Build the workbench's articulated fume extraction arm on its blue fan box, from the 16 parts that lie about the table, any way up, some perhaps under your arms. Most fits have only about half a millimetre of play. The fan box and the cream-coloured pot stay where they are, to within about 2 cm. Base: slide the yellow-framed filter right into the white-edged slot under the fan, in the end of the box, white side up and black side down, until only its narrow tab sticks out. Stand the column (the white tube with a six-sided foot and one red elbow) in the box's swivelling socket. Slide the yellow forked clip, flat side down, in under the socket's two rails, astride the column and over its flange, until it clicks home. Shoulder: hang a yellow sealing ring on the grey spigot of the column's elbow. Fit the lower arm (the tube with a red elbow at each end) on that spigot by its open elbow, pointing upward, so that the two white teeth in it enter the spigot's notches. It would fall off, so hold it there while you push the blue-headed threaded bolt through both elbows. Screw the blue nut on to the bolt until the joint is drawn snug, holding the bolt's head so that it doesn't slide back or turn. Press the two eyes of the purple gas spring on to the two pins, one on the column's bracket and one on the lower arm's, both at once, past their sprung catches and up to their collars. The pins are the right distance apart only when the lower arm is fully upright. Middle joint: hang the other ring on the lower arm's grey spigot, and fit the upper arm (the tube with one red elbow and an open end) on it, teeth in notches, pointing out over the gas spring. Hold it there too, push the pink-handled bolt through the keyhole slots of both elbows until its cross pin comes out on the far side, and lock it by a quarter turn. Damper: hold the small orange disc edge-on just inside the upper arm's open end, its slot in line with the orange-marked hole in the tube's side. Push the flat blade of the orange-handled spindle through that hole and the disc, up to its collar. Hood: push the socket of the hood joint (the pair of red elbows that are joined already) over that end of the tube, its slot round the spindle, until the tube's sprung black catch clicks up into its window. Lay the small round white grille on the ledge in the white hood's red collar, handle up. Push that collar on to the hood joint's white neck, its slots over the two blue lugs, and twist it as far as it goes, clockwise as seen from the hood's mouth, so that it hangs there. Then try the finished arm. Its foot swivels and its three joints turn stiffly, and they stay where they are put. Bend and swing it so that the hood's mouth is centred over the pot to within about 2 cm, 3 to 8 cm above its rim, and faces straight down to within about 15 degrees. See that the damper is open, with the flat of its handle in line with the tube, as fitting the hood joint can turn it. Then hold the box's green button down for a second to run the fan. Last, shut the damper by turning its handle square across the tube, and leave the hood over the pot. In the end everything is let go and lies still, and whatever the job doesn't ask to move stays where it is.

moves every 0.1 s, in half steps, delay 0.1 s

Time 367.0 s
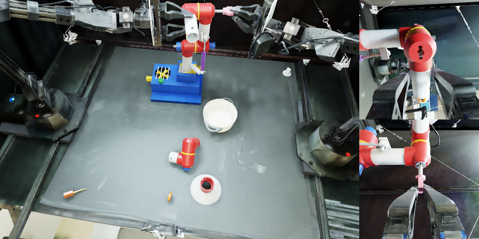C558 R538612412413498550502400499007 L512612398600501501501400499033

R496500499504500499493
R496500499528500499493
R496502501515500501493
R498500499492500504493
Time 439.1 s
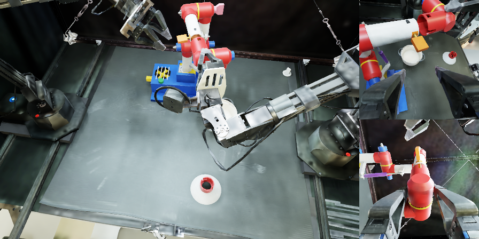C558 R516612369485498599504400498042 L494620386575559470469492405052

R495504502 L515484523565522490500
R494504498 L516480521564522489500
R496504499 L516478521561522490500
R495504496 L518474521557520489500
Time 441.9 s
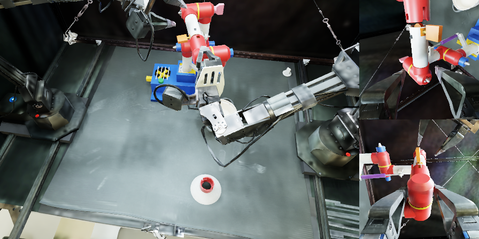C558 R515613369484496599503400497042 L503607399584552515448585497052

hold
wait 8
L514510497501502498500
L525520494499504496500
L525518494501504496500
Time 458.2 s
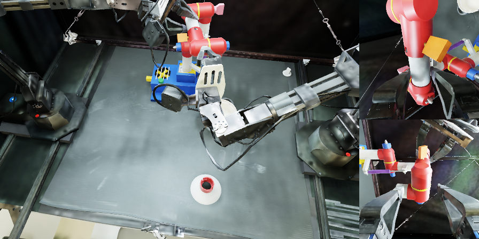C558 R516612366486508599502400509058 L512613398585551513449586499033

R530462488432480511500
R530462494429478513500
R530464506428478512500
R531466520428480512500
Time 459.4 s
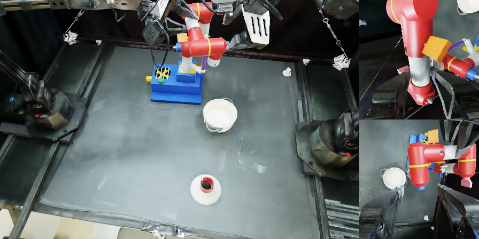C558 R529602373456584530496465593059 L512613398585551513449586499033

R495510513459490507500
R493514508462488505500
R492514505468490505500
R492510505472492507500
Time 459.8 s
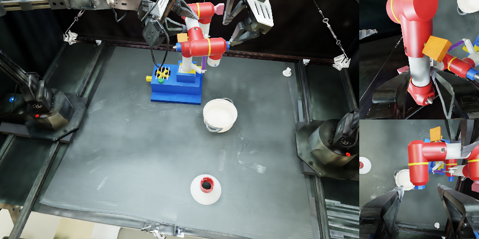C558 R530604376452587508491487599059 L512613398585551513449586499033

R491506501483494507500
R492502499490496503500
R491500497495496502500
R491500497
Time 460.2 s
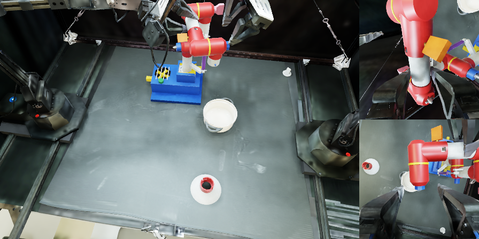C558 R530605377450587499490495599059 L512613398585551513449586499033

R492500497
R492500497
R494500498
hold
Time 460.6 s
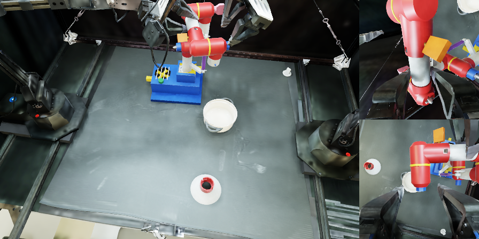C558 R529605376450586497488496599059 L512613398585551513449586499033

hold
hold
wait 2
R493518502501498504500
R487532502501494509500
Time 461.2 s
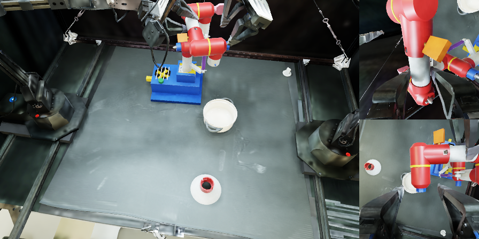C558 R529605376449586497488496599059 L512613398585551513449586499033

R489534500501496509500
R491530497
R491524495
R492522493
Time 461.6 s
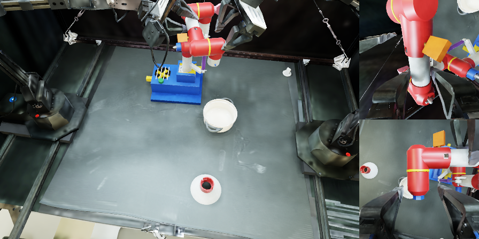C558 R526610377445584497487495599059 L512613398585551513449586499033

R495518490
R493516489
R491518488
R491520490
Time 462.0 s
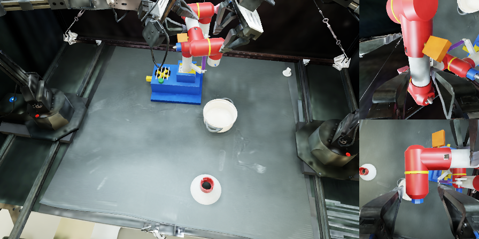C558 R525612377444583498487494599059 L512613398585551513449586499033

R491522490
R493522491
R495516492
R499512491
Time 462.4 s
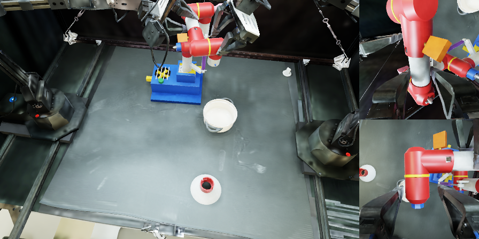C558 R524614377444583498487494599059 L512613398585551513449586499033

R501510492
R499510491
R499508491
R500508489
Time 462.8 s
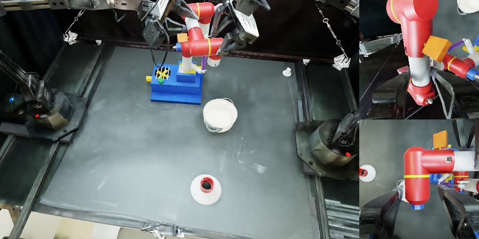C558 R523615377444583497487494599059 L512613398585551513449586499033

R500506494
R501504496
hold
hold
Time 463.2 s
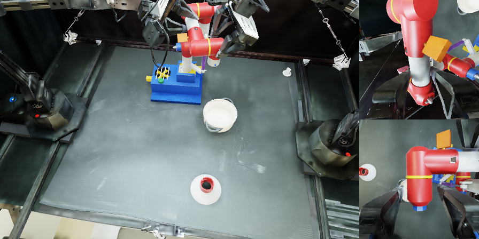C558 R523616376445584497486495599059 L512613398585551513449586499033

hold
R500500500499498502460
R500500500499498502460
R500498500500500500460
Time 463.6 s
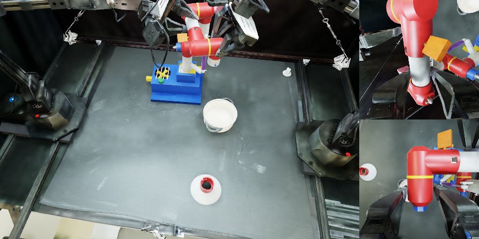C558 R523616376445584496486495599044 L512613398585551513449586499033

R502498501500500500460
R501498503500500500460
R502498501500500500460
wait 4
R500498500494500500490
R498498499487500500490
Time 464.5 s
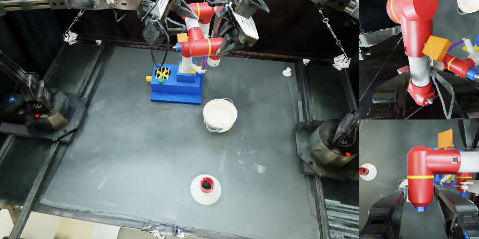C558 R524616376445583495485496599042 L512613398585550513449586499033

R500500500482500498490
R498498499478498496490
R498498499474498495490
R499500502472498496490
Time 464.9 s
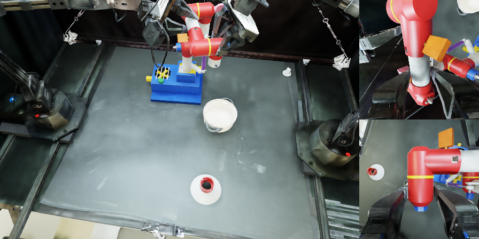C558 R524616375447583486485507599042 L512613398585550513449586499033

R499500502470498495490
R498500499470498495490
R498500499468498495490
R498500499466500494490
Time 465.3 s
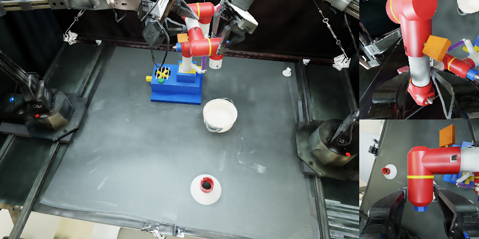C558 R524615375449581470484525595042 L512613398585550513449586499033

R498500499466500494490
R498498499468498495490
R498500499468498495490
R498498499470498495490
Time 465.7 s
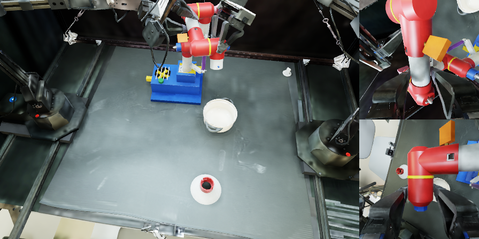C558 R524615375453575454484544588042 L512613398585551513449586499033

R498500499472500496490
R498498499474500497490
R498500499478498496490
R500500500480498497490
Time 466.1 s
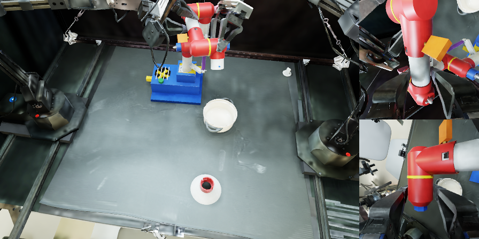C558 R524615374455567440485560578042 L512613398585551513449586499033

R499498502488500498490
R497498501
hold
hold
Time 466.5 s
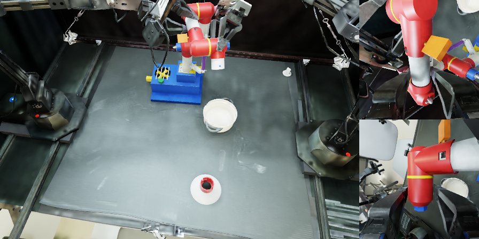C558 R524615374456564437485564575042 L512613398585551513449586499033

hold
hold
hold
R500500500499500502518
R499500502499500502518
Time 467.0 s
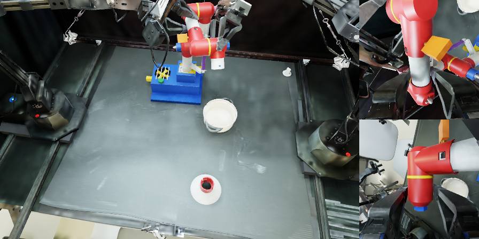C558 R524615374456564437485564575043 L512613398585551513449586499033

R500500500499500502515
hold
hold
hold
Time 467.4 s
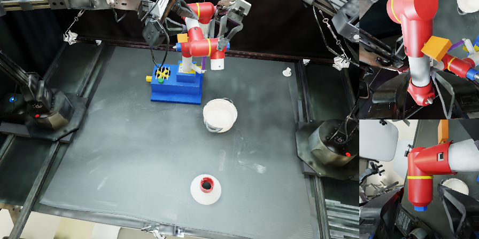C558 R524615375455563437485564575059 L512613398585551513449586499033

hold
hold
hold
hold
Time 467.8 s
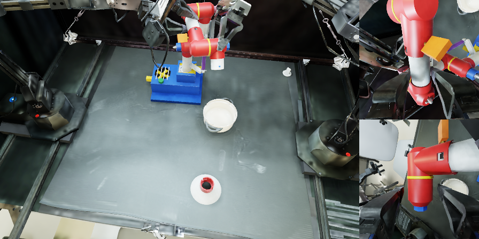C558 R524615374455563437485565575059 L512613398585551513449586499033

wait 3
L500500500500500500517
L502498501500500500517
L500500500500500500513
hold
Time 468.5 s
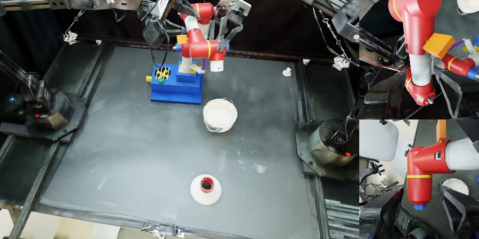C558 R524615374455563437485565575059 L512613398585551513449586499047

hold
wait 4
L486492497
L474484497
L456476493
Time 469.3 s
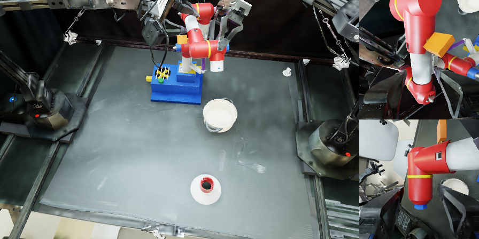C558 R524615374455563437485564575059 L511612398586550513450586499048

L446476491
L449484488481488495500
L454498486463476491500
L466508481453470489500
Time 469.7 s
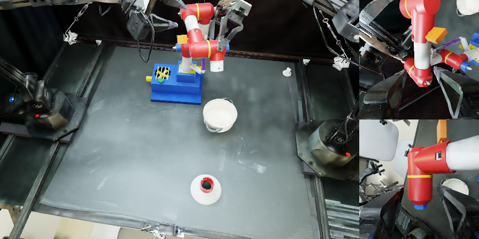C558 R524615374455563437485564575059 L503607397586548514453587490048

L472510477452472487500
R507490511 L475512480452474485500
R515476523 L477514481454474486500
R521468535 L478514479454476486500
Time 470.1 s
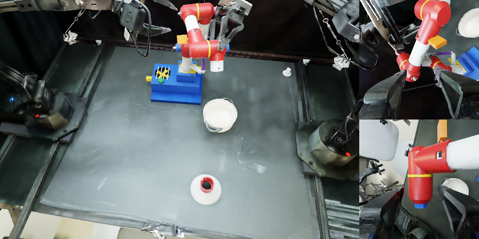C558 R525614375456563437484564575059 L497607394588545516467582453048

R522466540 L478514477456478486500
R537472543502510494500 L478512477452480485500
R553474543504516489500 L479514475450480484500
R580480544509528482500 L478516473445480482500
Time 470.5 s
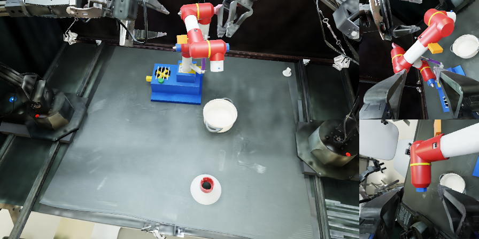C558 R530609381455564438488564575059 L493607390590540516485564425048

R602478541514538479500 L477518470442482483500
R605512551513546475500 L476516468442484483500
R599548561513550471500 L477516468442484483500
R589576571512550468500 L481518470450488486500
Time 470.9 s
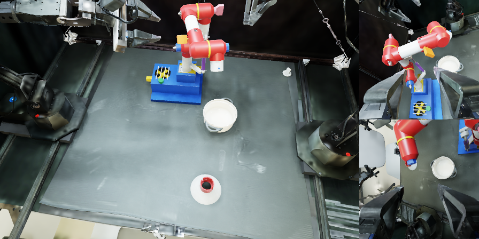C558 R549608390451576457518557580059 L488608385594533514505525403048

R584588569512546468500 L482520472457492491500
R586592563513540469500 L489520479470496494500
R588594557513536469500 L492518482478498496500
R592594551513532469500 L497516490489500500500
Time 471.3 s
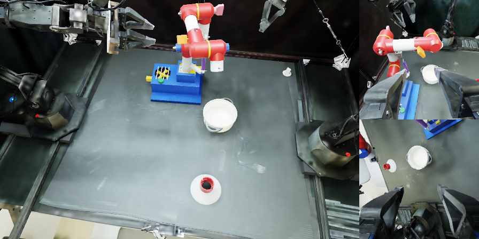C558 R562621400456586473545547576059 L485608381595529511511501401048

R596594547513528469500 L500516494
R597594544512524468500 L501518496
R599592542512522468500 L503518497
R598594540511520470500 L503518497
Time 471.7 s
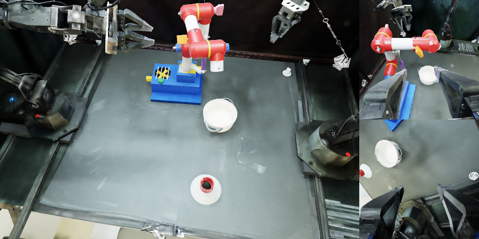C558 R581639408471595488566529569059 L485608380595528510511497401048

R599596538511518470500 L503516499
R594600540508514471500 L503514499
R588604545508512473500 L503512499
R576608549504508476500 L503506499
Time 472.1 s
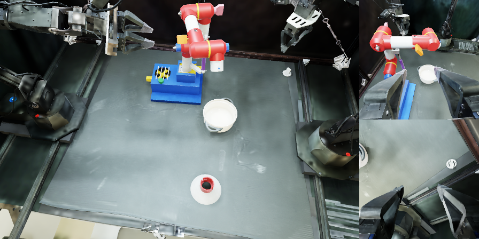C558 R595653414484599496575515564059 L485610380595529510511498401048

R567608550504506478500
R555596541502504482500
R545584533501502485500
R539570523500502487500
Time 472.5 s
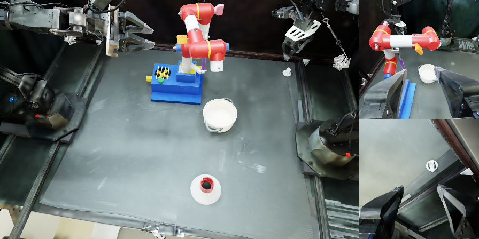C558 R605669422495600500579504561059 L485610380595530510511498401048

R534558519502500490500
R522538510500500494500
R514524503
R509514499
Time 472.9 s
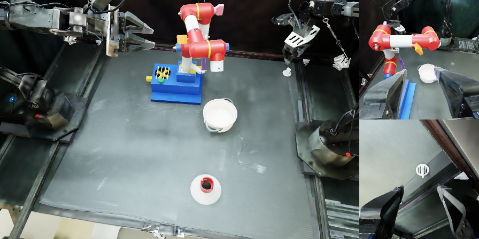C558 R609676425499600502579500561059 L485610380595530510511498401048

R504510499
R504510499
R507510498
R504508499
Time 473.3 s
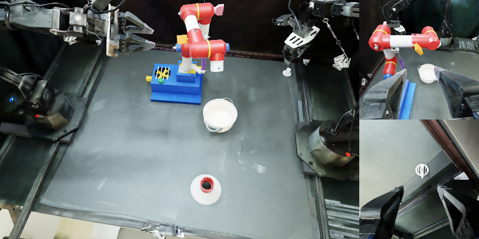C558 R610677425499600501579500561059 L485610380595530510511498401048

R502504501
hold
hold
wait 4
R501522503500500500463
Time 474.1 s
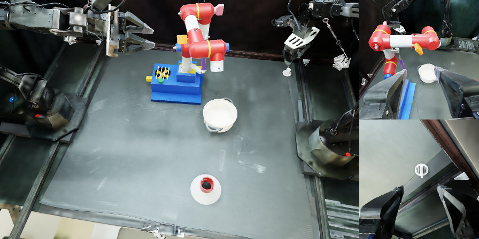C558 R610678425500600500579500561059 L485610380595530510511498401048

R503538503500500500463
R503536503500500500476
R504530501500500500494
R502528501
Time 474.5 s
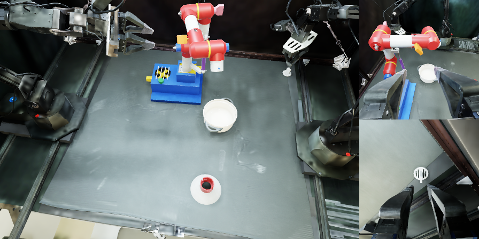C558 R611683425500600500579500561023 L485610380595530510511498401048

R502526501
R499518502
R500514500
R500514500
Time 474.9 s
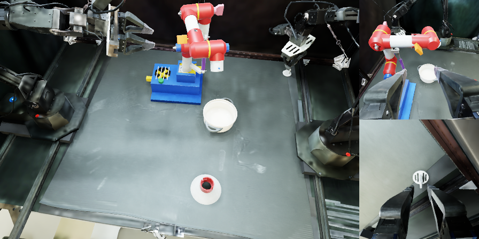C558 R611687425500600500579500561022 L485610380595530510511498401048

R501516498
R500512500
R500512500
R499512502
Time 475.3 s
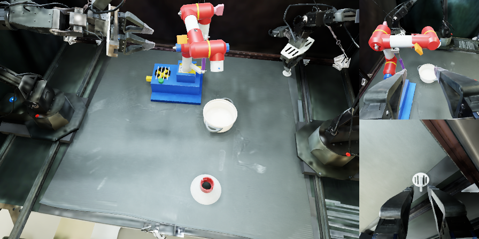C558 R611690425500600500579500561022 L485610380595530510511498401048

R500508500
hold
hold
hold
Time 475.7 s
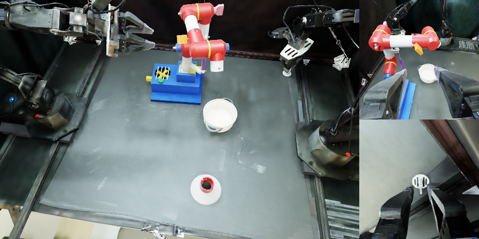C558 R611691426500600500579500561022 L485610380595530510511498401048

hold
R500500500500500500478
R500502500500500500478
R500500500500500500491
hold
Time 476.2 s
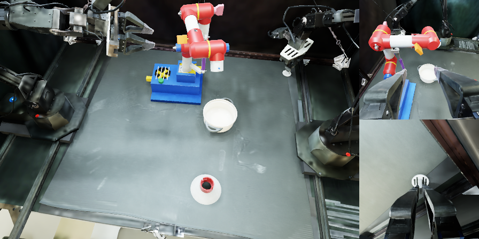C558 R611691426500600500579500561004 L485610380595530510511498401048

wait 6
R500484500
R500470500
R499452504
R498440510
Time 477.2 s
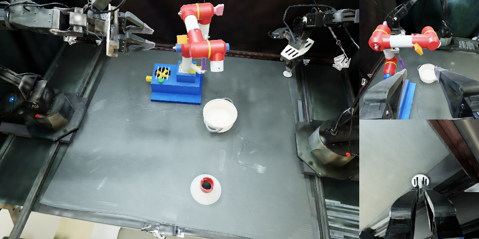C558 R611689424500600498579501561004 L485610380595530510511498401048

R488442498
R480450484
R460460451504504499497
R442470419503504499497
